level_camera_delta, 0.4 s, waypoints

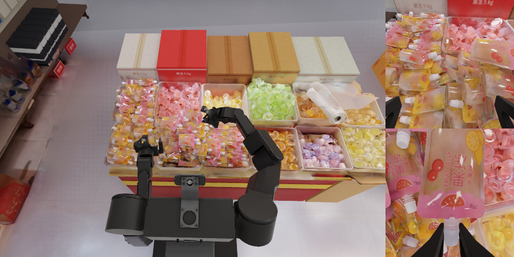R 42 1098 688, -65 71 27, 27 -11 96, 16. L -249 1083 557, 0 37 93, 100 -1 1, 99. Camera 1404, -2 87 50, 100 2 0

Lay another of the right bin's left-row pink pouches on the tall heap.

R475538497497500502484 L500500500500500500499
